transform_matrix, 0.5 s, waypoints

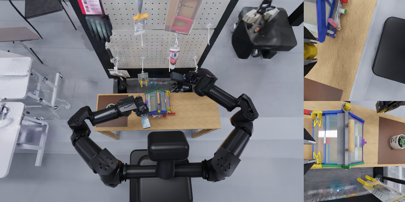R 496 -112 312, -1 50 -87, 100 3 0, 25. L 342 107 248, 0 1 -100, -27 96 1, 26. Camera 63 48 1354, 32 -1 -95, -3 -100 0
right matrix: -0.026 1.000 -0.014 0.496 0.865 0.029 0.501 -0.112 0.501 0.000 -0.865 0.312; gripper: 0.025
left matrix: -0.962 -0.271 -0.002 0.342 -0.272 0.962 0.006 0.107 0.000 0.006 -1.000 0.248; gripper: 0.026

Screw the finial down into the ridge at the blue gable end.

right matrix: -0.025 1.000 -0.015 0.496 0.865 0.029 0.501 -0.112 0.501 -0.001 -0.865 0.312; gripper: 0.026
left matrix: -0.990 -0.142 0.007 0.353 -0.142 0.990 -0.001 0.045 -0.006 -0.002 -1.000 0.272; gripper: 0.000
